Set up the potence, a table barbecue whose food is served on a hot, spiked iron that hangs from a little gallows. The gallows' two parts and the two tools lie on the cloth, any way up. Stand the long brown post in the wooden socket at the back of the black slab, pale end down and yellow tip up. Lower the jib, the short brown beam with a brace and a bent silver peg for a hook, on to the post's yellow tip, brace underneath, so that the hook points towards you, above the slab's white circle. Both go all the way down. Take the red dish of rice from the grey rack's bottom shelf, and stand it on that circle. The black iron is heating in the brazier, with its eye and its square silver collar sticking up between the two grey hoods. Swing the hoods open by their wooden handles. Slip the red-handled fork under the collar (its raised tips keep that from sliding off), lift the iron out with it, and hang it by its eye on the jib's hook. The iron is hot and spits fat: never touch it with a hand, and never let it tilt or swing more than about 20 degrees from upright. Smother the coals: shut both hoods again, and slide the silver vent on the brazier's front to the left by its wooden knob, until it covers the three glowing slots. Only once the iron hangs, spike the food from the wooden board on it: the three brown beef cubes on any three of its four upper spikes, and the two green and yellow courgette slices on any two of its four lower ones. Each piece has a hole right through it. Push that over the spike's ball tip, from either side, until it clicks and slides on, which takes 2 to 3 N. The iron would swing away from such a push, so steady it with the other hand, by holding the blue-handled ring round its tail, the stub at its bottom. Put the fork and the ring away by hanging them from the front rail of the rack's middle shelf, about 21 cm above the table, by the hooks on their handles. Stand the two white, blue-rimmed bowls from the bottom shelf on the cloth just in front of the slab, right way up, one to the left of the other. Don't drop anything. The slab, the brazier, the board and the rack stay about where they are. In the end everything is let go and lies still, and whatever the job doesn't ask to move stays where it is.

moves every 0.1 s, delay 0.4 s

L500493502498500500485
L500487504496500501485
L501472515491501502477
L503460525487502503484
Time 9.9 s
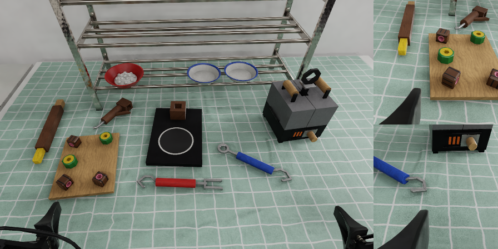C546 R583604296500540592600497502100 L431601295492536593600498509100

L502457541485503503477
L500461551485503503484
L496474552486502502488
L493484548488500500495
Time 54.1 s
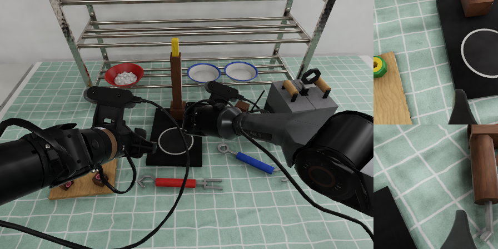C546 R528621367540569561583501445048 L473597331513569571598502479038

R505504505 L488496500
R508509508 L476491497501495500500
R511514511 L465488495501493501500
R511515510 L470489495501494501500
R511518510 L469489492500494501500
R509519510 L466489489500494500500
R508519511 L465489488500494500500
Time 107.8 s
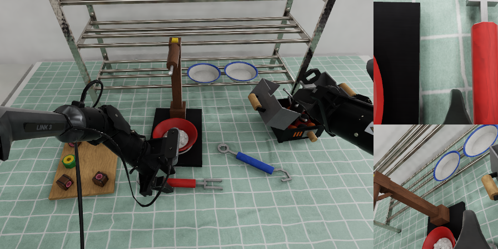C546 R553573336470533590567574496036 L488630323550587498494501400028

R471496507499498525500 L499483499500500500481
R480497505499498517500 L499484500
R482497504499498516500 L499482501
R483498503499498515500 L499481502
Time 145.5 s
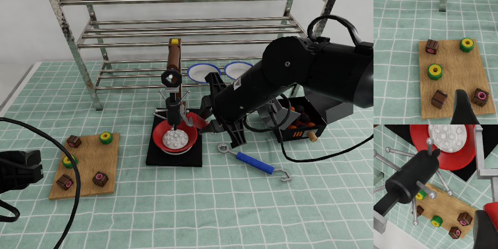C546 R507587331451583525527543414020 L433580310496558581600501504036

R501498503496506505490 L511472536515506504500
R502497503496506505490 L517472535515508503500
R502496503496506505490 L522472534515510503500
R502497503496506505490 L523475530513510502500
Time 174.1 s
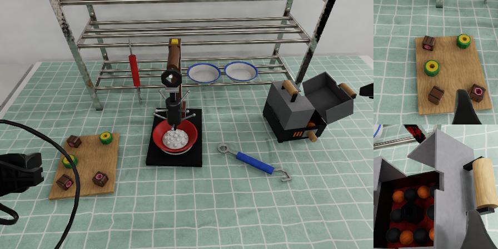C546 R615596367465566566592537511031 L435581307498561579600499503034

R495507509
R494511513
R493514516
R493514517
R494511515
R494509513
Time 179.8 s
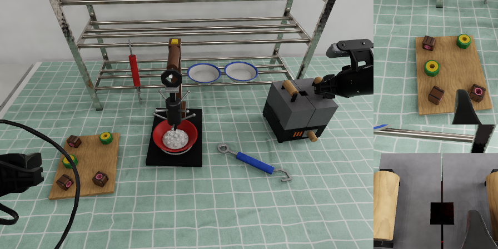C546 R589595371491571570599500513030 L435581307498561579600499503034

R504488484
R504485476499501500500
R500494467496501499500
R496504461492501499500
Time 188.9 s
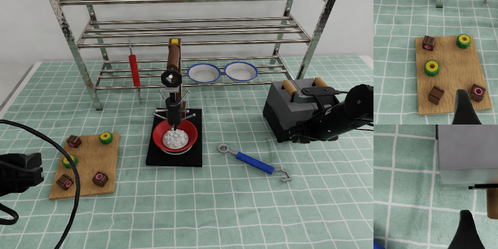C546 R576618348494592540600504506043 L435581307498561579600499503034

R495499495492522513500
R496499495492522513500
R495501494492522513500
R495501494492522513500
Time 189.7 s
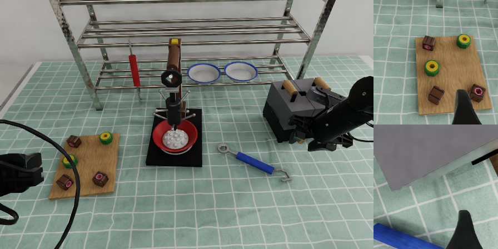C546 R572617342485595529589525461043 L435581307498561579600499503034

R494503493491522513500
R494504492490521514500
R494504491490521514500
R494504490490521514500
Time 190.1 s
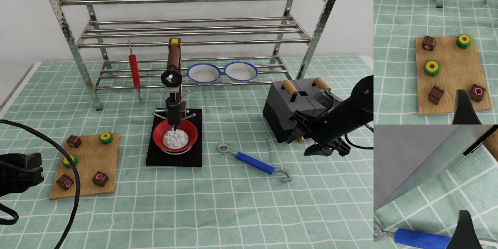C546 R569617340479594525573532440043 L435581307498561579600499503034

R493505490490521513500
R493504491490521513500
R493503491490521513500
R494502491490522513500
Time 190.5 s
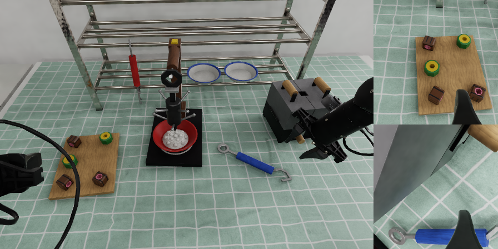C546 R567617338471593523553535423043 L435581307498561579600499503034

R494502491490522514500
R493501492491522514500
R493501492491521514500
R493500492491521513500
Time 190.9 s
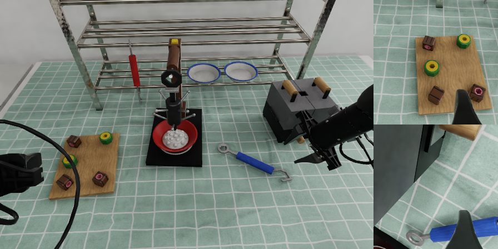C546 R564618336464591522529533410043 L435581307498561579600499503034

R494500493491521513500
R493500493491521513500
R494500493492522513500
R494500494492522513500
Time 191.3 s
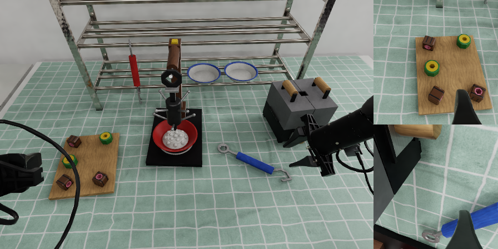C546 R562618334457587523503526404043 L435581307498561579600499503034

R495501495492522513500
R495501495492522513500
R497500497494516509500
R496500497494515509500
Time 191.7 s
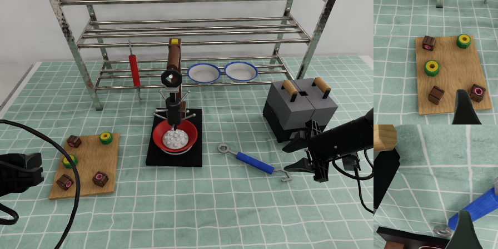C546 R559618331450583525479516404043 L435581307498561579600499503034

R496500496494516509500
R497500496494515509500
R498500497495512507500
R499500499497508505500
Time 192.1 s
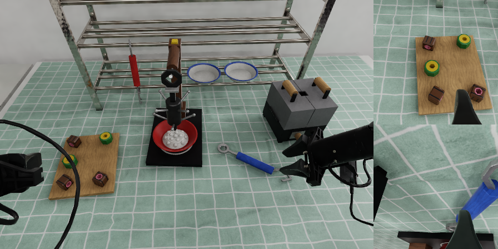C546 R557618330447580529460506409043 L435581307498561579600499503034

R500500500498505503500
R501500500499503502500
hold
hold
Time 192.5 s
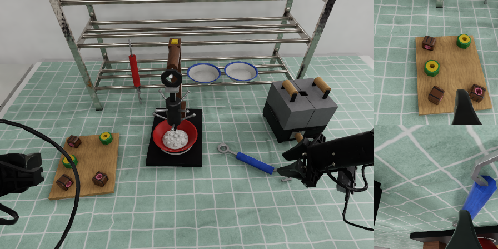C546 R556618329445577532449499414043 L435581307498561579600499503034

hold
hold
hold
hold
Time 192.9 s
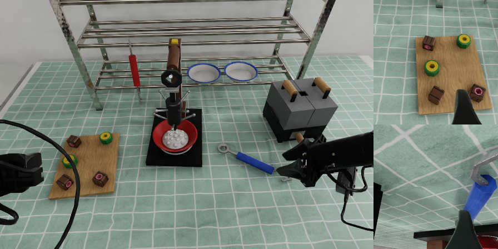C546 R556618329445577533447498415043 L435581307498561579600499503034

hold
R496502501500499500500
R493504502
R489510505
R486517508
R485521510500500499500
R485522510
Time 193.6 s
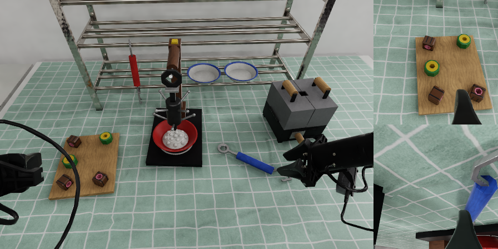C546 R556618330445576534446497416043 L435581307498561579600499503034

R487519509
R489517508
R492512506
R494509505
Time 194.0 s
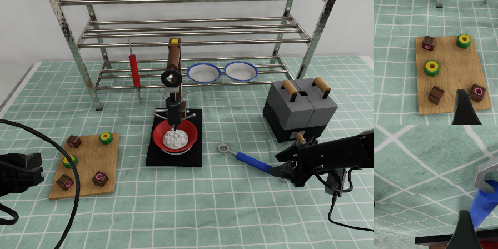C546 R552624332445576534445497417043 L435581307498561579600499503034

R496505504
R497503503
R498502503
R498503502
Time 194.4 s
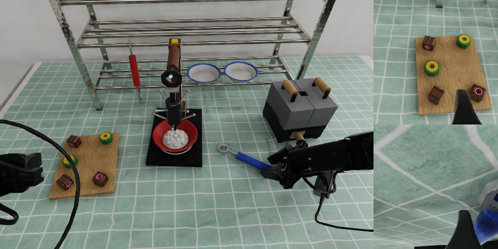C546 R549628333445577534444497417043 L435581307498561579600499503034

R498503502500499499460
R499502502500499499460
R499501501500499499471
R500500500500500500481
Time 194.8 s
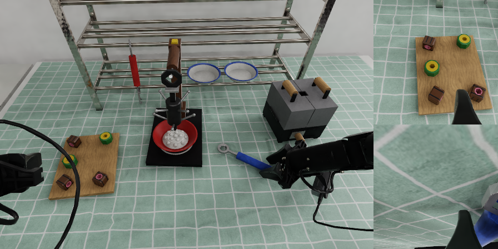C546 R549628334445576534444497417043 L435581307498561579600499503034

R500500500500500500481
R500501499500500500481
R500496499
R500492499
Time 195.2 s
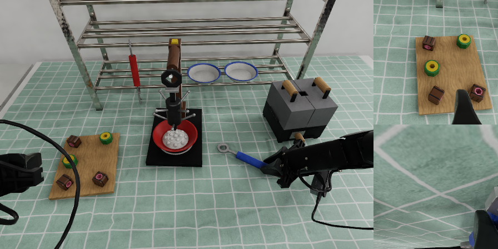C546 R548628334446577534445498417020 L435581307498561579600499503034

R499482500
R498472501500499500490
R491466503501494500490
R485465502500490500490
R476468504499485499490
R470470507497481497490
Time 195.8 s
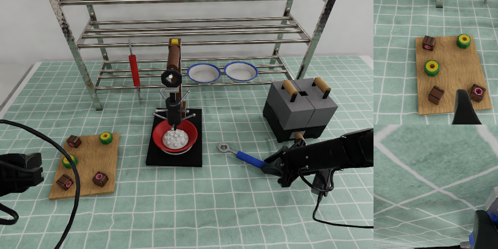C546 R549625335446578533444498417020 L435581307498561579600499503034

R468472512497481495490
R469476515496482492490
R470487514496487493490
R471494512497492494490
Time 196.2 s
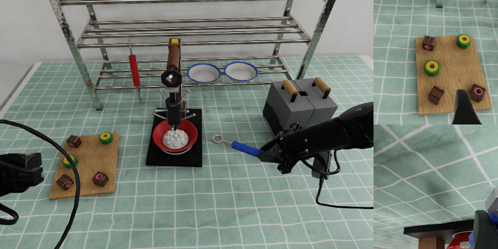C546 R542615337443578526457499410020 L435581307498561579600499503034

R480500506497496496490
R482503504498499498490
R483504503
R483504504
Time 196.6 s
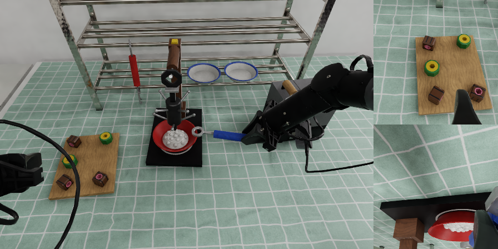C546 R532609343446583514473499404020 L435581307498561579600499503034

R488502503
R490500504
R491499504
R491499505
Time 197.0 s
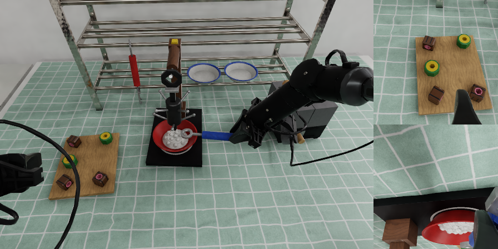C546 R526611344447584511475497403020 L435581307498561579600499503034

R491499504
R492499504
R493499504
R493498504
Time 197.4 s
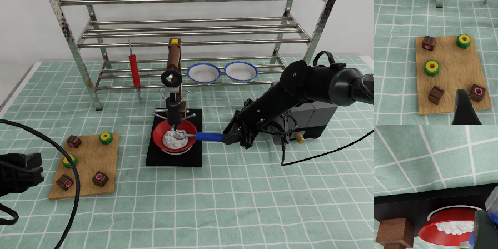C546 R522612345447584511475497403020 L435581307498561579600499503034

R495498503
R497498503
R499498503
R500498503
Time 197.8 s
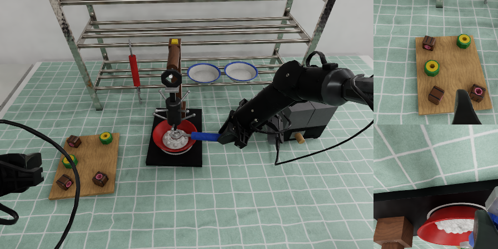C546 R520612345447584511475497403020 L435581307498561579600499503034

R500497502
R500497502
R500498502
R500498501
R500498501
hold
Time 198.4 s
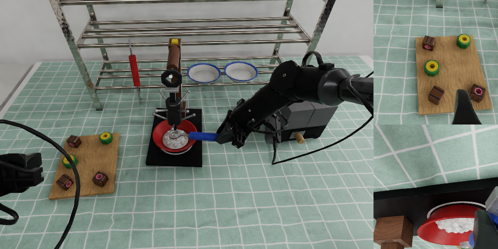C546 R519613346447584511475497403020 L435581307498561579600499503034

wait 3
R500498500 L499501502498498498511
R500497500 L498501504497496496511
R501494500500501501490 L497503509493492492508
R502492501 L496504512491490489500
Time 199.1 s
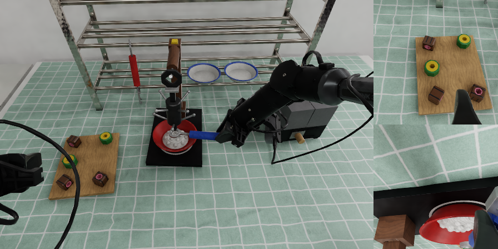C546 R519612346447584511475497403020 L435581307498561579600499503034

R502489500 L496506514489487487500
R501487499 L495507515488486486500
R501487498 L496509515487484484500
R502488498 L495510515487484485500
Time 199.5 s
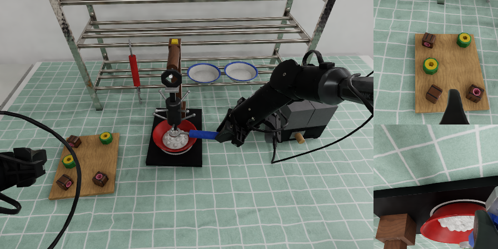C546 R519611346447584512474498403020 L435581309498566575599493509047

R502491498 L496511515487483485500
R502493498 L496512516487482486500
R502495498 L496513516487482486500
R502497498 L495515515486482487500
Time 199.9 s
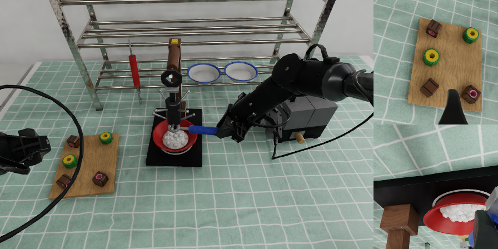C546 R519608347447584513474499403020 L434583315498576565595481526047

R502498499 L494515514487482488500
R502498499 L495516514487481488500
R502498499 L495517514487480488500
R501499499 L495518514487480488500
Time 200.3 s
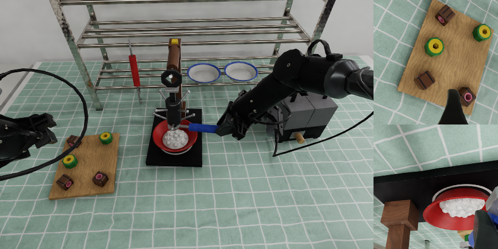C546 R519606347447584513474498403020 L433587321498586552585474547047

L495519513487480489500
L495520513487480489500
L495521512487480490500
L495522511487480490500
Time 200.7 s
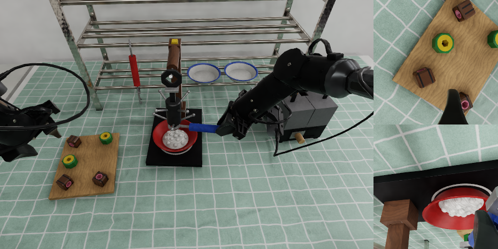C546 R519606346447584512474498403020 L431593327499592538570473567047

L495523510486480491500
L495524509486479492500
L495524508486480493500
L496522506488481493500
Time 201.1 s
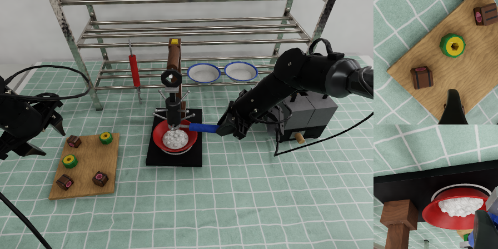C546 R519606346447584512474498403020 L429599333502597525551478583047

L497517504491485495500
L497514502492488496500
L498511501493490496500
L498510500493491496500
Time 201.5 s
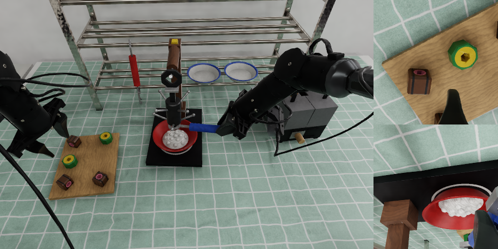C546 R519606346447584512474498403020 L427607338505599511531488594047

L499509500494491497500
L499508499495492497500
L499507499495493498500
L499507499495493498500
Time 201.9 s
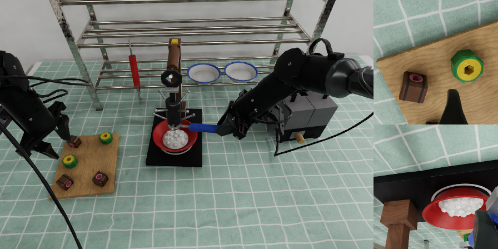C546 R519606346447584512474498403020 L426612340507600505520494598047

L499505498496494498500
L499503497497496498500
L499501497498497498500
L500499497
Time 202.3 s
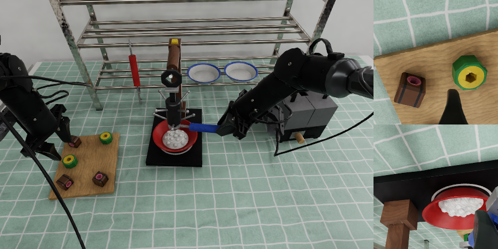C546 R519606346447584512474498403020 L426615341508600501513498599047

L501499497
L501499497
L501499497
L501499497
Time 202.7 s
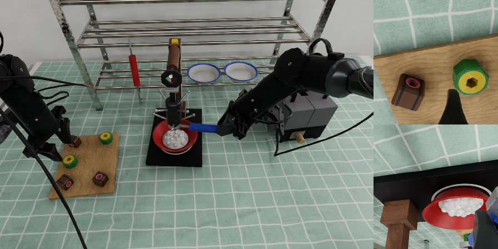C546 R519606346447584512474498403020 L426616341508600499510500599047

hold
hold
hold
hold
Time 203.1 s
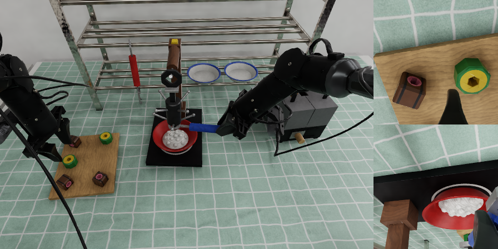C546 R519606346447584512474498403020 L426616340509600498509501600047

L500504500
L501509500
L502517500
L503526500
L504528501
L503527501
L503519501
L503514501
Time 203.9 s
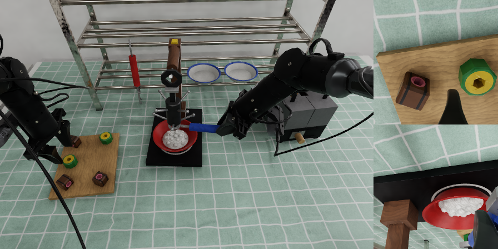C546 R519606346447584512474498403020 L426619339510599497508502600047

L503508501
L503506501
L503505500
L503505500
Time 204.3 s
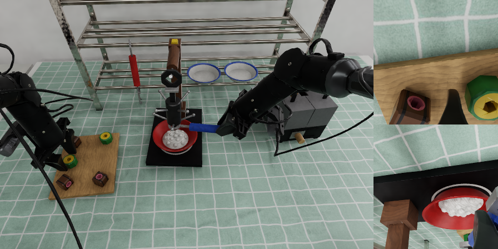C546 R519606346447584512474498403020 L426625339510599497507502600047

L502504500500502501494
L502504500500502501494
L502503500500501501488
L500502500500501500488
L499501500500501500488
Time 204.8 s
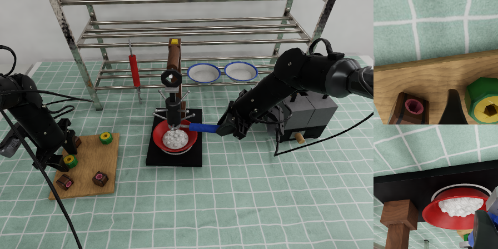C546 R519606346447584512474498403020 L426626340510599498507501600045

L499501499500500500488
L499500499500500500494
L499500500500500500494
L499496500500500501494
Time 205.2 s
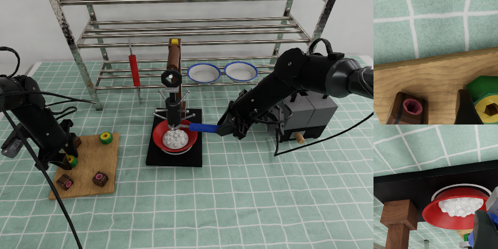C546 R519606346447584512474498403020 L427626340510599498508501600032

L499492500500500501504
L502484499501502502500
L505476500503504503500
L513474500506510506500
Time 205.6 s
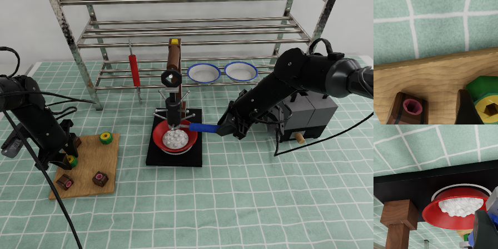C546 R519606346447584512474498403020 L427626340510599498508501600032

L520476500508513508500
L525481499509516510500
L527484499511517511500
L527485500512518511500
L526484501512518511500
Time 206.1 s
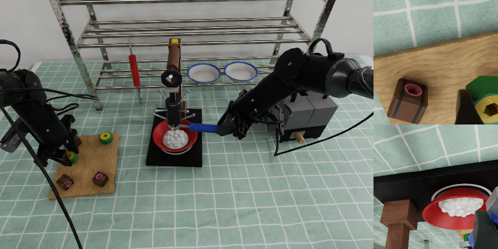C546 R519606346447584512474498403020 L431621339505600501517498598032

L526484502513518511500
L526483502513518511500
L527483502513518511500
L528483502513518511500
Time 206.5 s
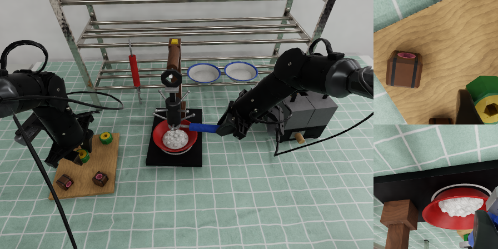C546 R519606346447584512474498403020 L441618337495599511538491592032

L528483502513518511500
L528482502513518511500
L527482502513518510500
L528482502513518510500
